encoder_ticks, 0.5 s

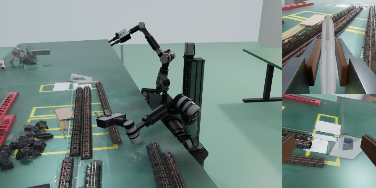R joints 99 103 47 56 40 85 -35, 417 -416 352, 88 -1 -47, 7 -99 15, 74. L joints 113 -60 -72 -76 -58 -84 -74, 598 457 86, 42 -88 -23, -90 -43 1, 15. Torso joints 0. Base. Camera 726 2120 835, -20 -92 -34, -98 22 0
3172,3219,2583,2680,2501,3018,1655,74,3330,1365,1224,1185,1383,1089,1206,15,0,0,0,2048

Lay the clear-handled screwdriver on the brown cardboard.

3172,3219,2583,2680,2501,3018,1655,74,3327,1359,1222,1213,1382,1077,1177,0,0,0,0,2048
